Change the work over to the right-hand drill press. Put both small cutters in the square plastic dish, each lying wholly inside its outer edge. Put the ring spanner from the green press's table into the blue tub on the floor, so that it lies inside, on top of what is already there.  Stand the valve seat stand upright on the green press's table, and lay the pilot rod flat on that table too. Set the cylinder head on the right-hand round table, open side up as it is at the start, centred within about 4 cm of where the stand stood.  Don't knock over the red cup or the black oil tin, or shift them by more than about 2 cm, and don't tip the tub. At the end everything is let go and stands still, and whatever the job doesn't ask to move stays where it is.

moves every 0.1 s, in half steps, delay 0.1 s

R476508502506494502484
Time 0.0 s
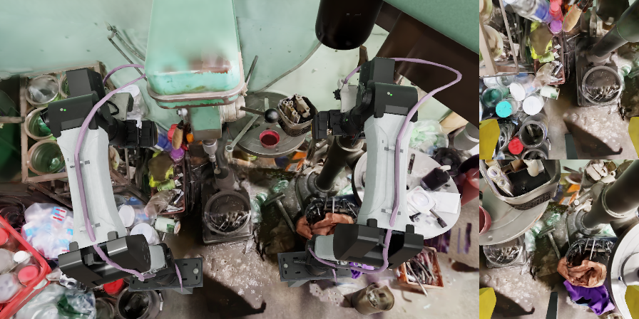C558 R565641357497590544600502505094 L431641349497588547600500507095

R450516505512486505484
R413528508523476510464
R389526515535468514472
R372526522545464519480
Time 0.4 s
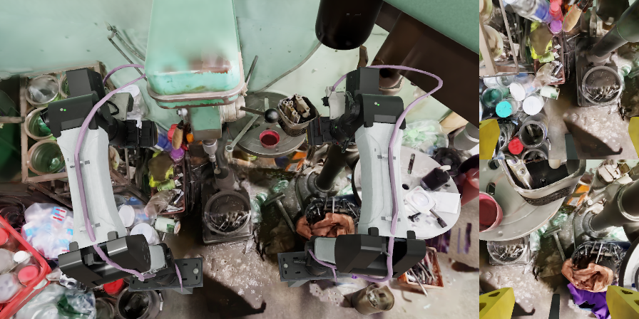C558 R554648356489588547599503516052 L431641349497588547600500507095

R368522531549464521494
R363520537553464524500
R363518539555464524500
R363514535556466526500
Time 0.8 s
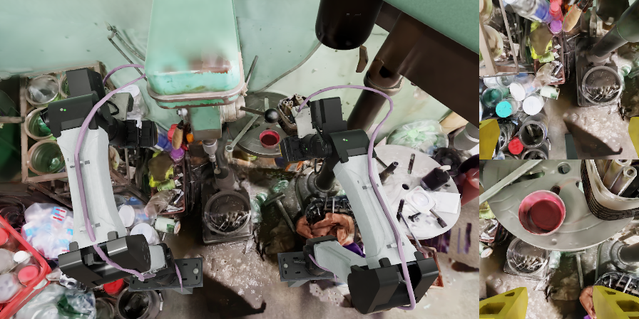C558 R533658356471577557592506539047 L431641349497588547600500507095

R364508533558466528500
R374500532558470528500
R382494530556472528500
R398486529552478527500
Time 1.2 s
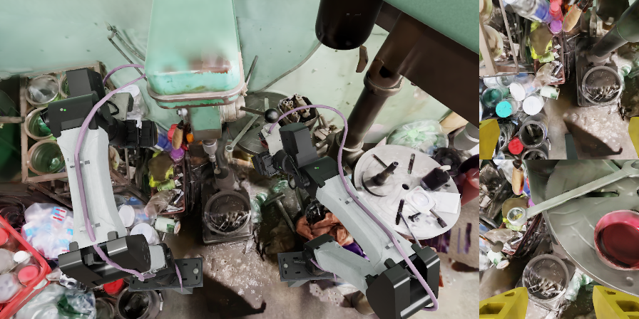C558 R513669355451562561581506559047 L431641349497588547600500507095

R408482528548482525500
R426484531541490521500
R438484532533494518500
R454480535527498516500
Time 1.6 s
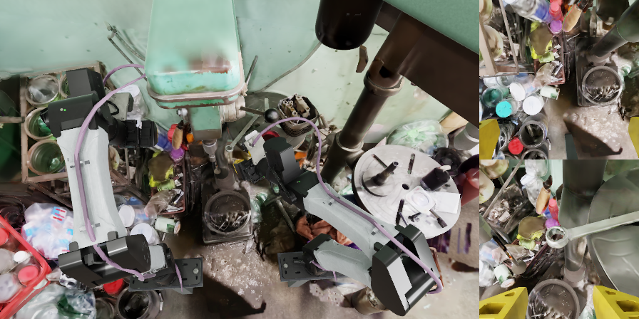C558 R501673357441549564574502567047 L431641349497588547600500507095

R464478536521500513500
R476476526515502509500
R485476517512502507500
R489476509510500507500
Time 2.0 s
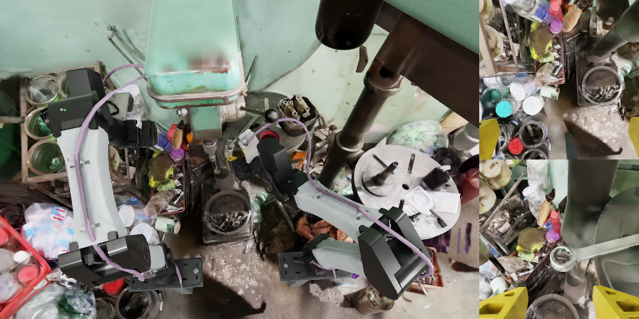C558 R498673360440545566574501567047 L431641349497588547600500507095

R491478507510500507500
R491480507508500505500
R494482506508500505500
R494486506506500504500
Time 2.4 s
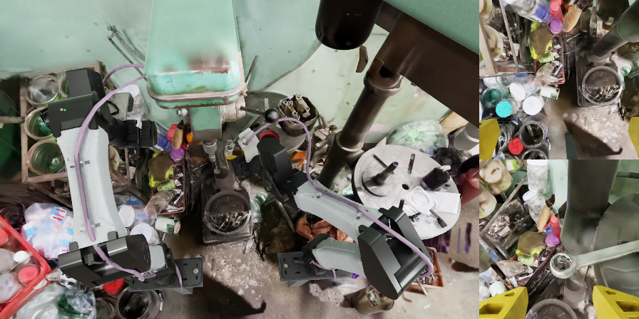C558 R497671361439542567574500567047 L431641349497588547600500507095

R496490504
R498494502
hold
hold
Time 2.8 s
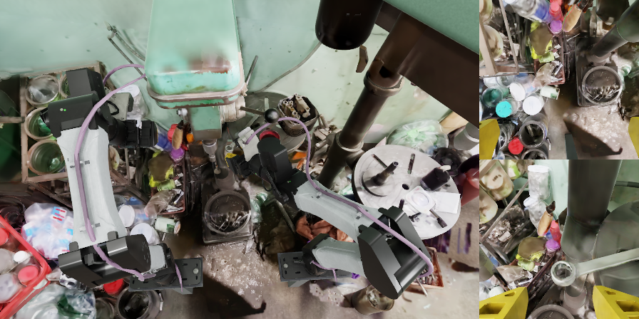C558 R497670361438539568574500567047 L431641349497588547600500507095

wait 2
R491508515
R480514529
R473518540
R471504544502498502500
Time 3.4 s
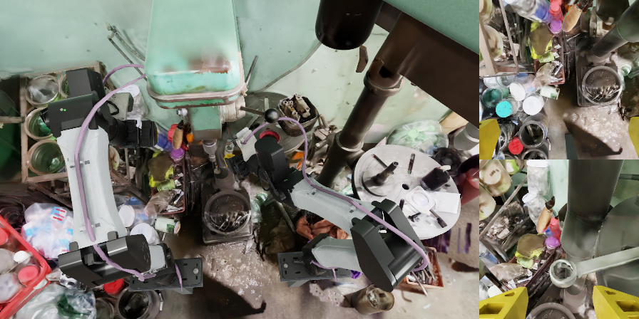C558 R495675364440543567574500567047 L431641349497588547600500507095

R476492534506498504500
R482490525508498507500
R491488515508498505500
R495490510506498504500
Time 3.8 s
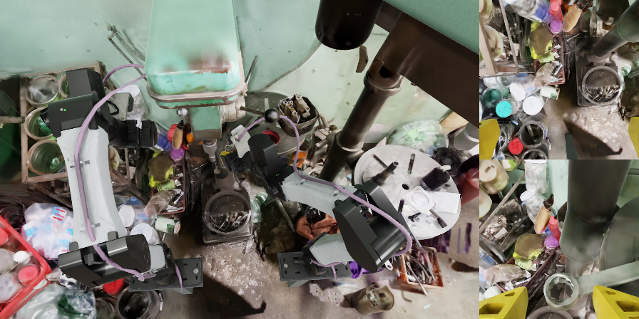C558 R492676368439542567574500567047 L431641349497588547600500507095

R498492506
R500494506
R500496504
hold
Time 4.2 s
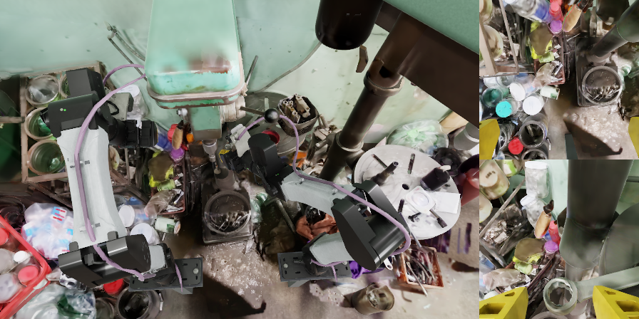C558 R492676368439540568574500567047 L431641349497588547600500507095

hold
R494498506
R491498509
R491498507500500500466
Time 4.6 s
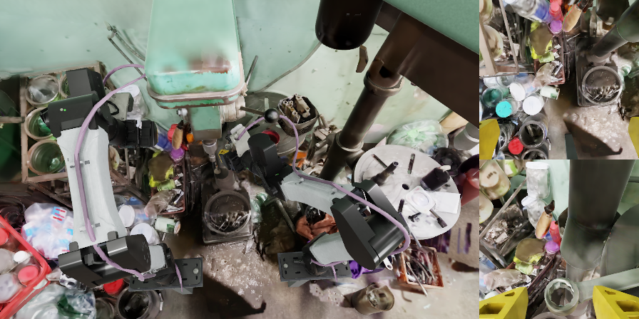C558 R491675368438540568574500568047 L431641349497588547600500507095

R496500504500500498466
R498500500498500498481
R500502502498500498490
R500502502498500498490
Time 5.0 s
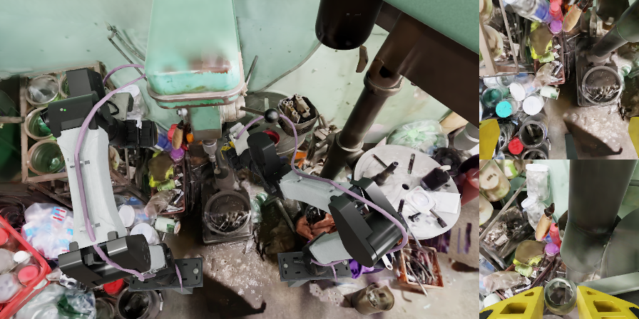C558 R491675369438539568574500567023 L431641349497588547600500507095

R500502502498500498490
R507488488504498496490
R516474473510496495490
R514470435525492484490
R511468400540488475490
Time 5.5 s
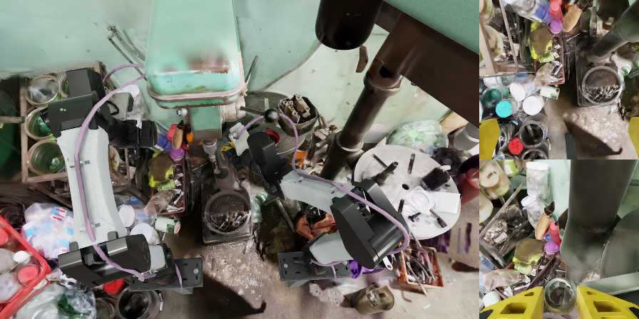C558 R492673366438539568573497569023 L431641349497588547600500507095

R509472386536502464490
R523474399529520460490
R557486424517546461490
R592502440507566460490
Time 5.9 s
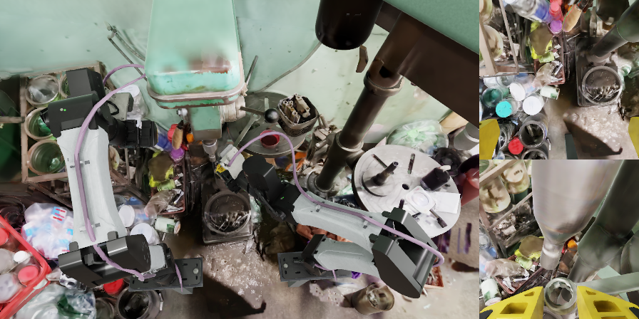C558 R489668345440537570567476570023 L431641349497588547600500507095

R625532464494578466490
R646550482488586473490
R654578506483582481490
R651594516481576487490
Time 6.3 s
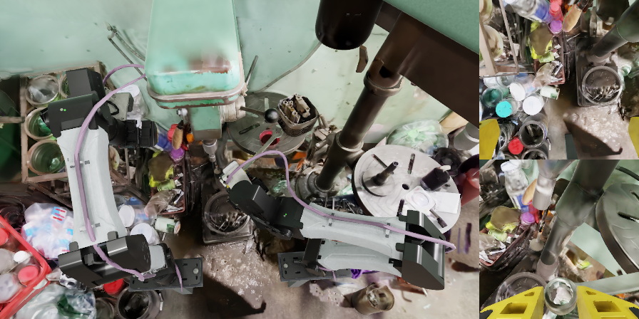C558 R503675339471550581581468549023 L431641349497588547600500507095

R633610523480564493490
R621624526476556494490
R605626525476546496490
R587620524476538502490
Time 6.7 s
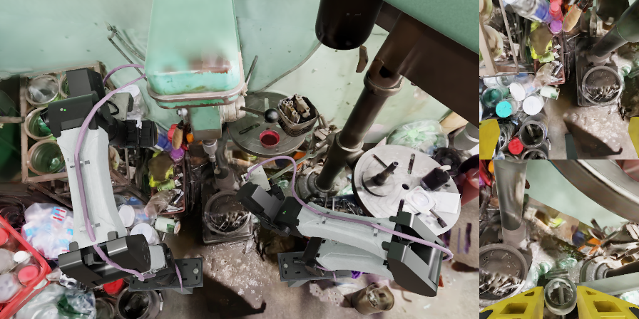C558 R523694344500563578591468527023 L431641349497588547600500507095

R577614523478532507490
R573610523479528511490
R575604525481524511490
R574598529481522511490
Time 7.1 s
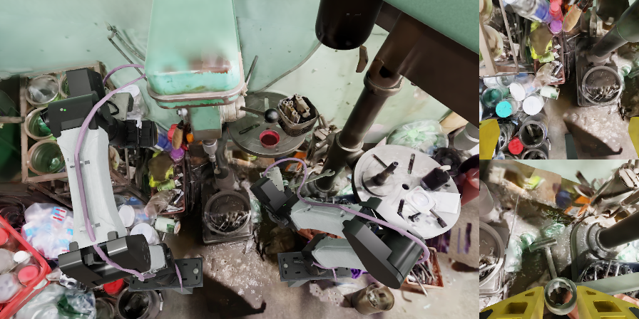C558 R536712346513574566595471514023 L431641349497588547600500507095

R574590535481520509490
R573584541483516509490
R577580545486514507490
R577574551488512507490
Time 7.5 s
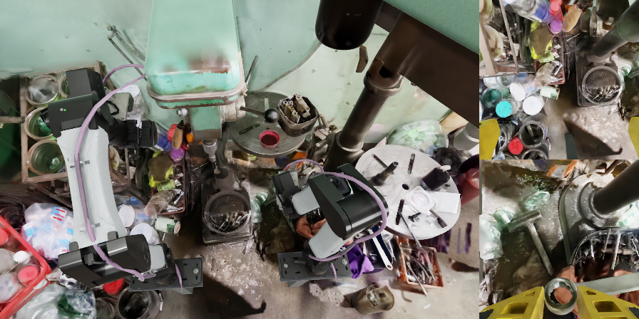C558 R554732349522585547597475500023 L431641349497588547600500507095

R580572557489510507490
R585572554492508505490
R590576540490506505490
R590580526488504505490
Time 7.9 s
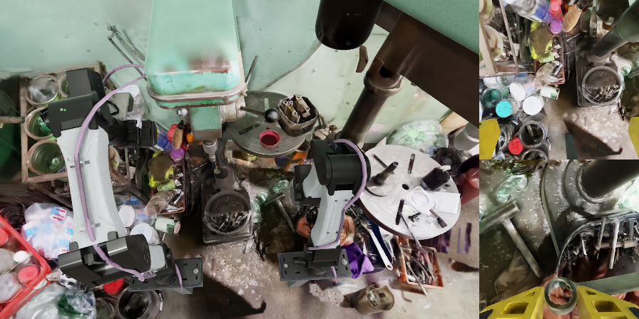C558 R569745357523590537597479490023 L431641349497588547600500507095

R583580517488502503490
R577578511488502503490
R562574504490500503490
R550572499492500503490
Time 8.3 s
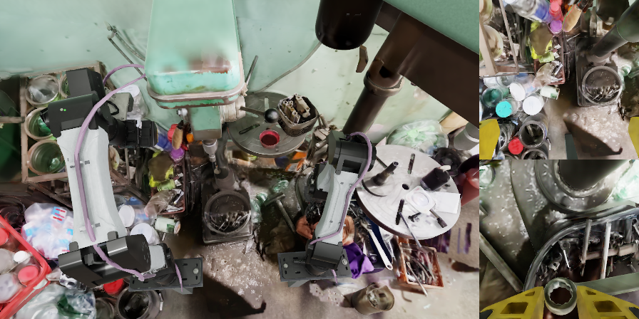C558 R583759361523593530597481485023 L431641349497588547600500507095

R529566492494498502490
R513564489494496500490
R501552486496496500490
R499542490
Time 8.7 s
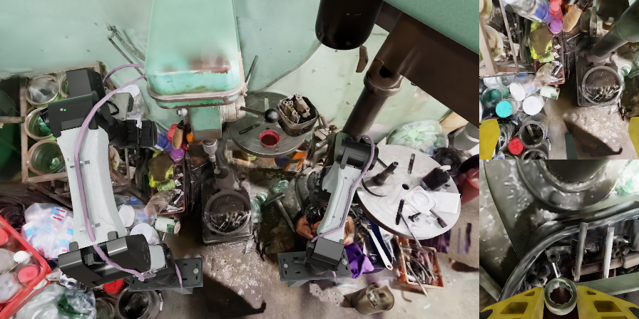C558 R588769361522594528597482485023 L431641349497588547600500507095

R499522492
R498510494
R499502490498498498523
R499502488496498498523
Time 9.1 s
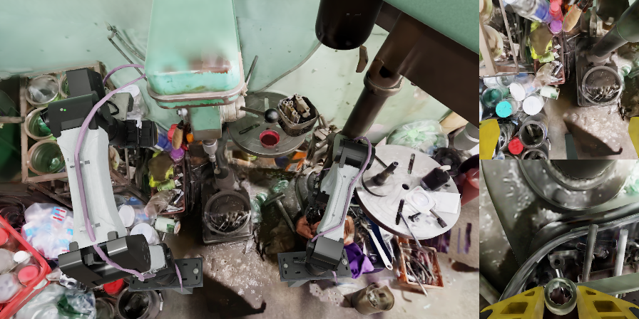C558 R588772362522593529597482486028 L431641349497588547600500507095

R499504484496498500516
R497504480
R497504480
R495506482
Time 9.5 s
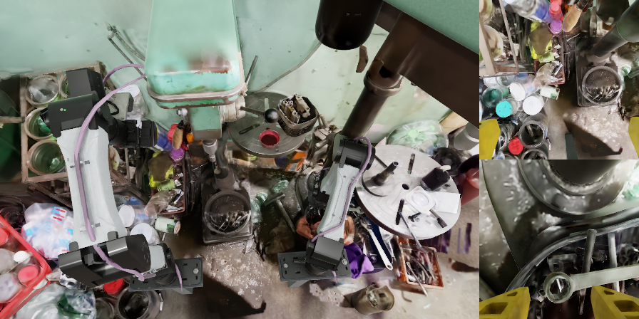C558 R588772362522593529597481487044 L431641349497588547600500507095

R497504488
R499504492
R499504492
R499502492
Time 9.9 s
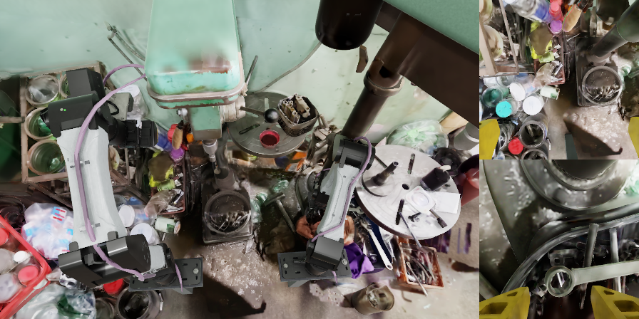C558 R587772361522593529597481487044 L431641349497588547600500507095

R498502494
hold
hold
hold
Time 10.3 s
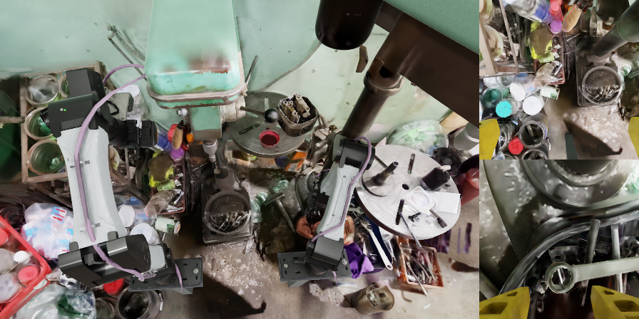C558 R587772360521594528597482487044 L431641349497588547600500507095

R500474500
R500450500
R494408496500506500500
R494374506506512498500
R488360497510522499500
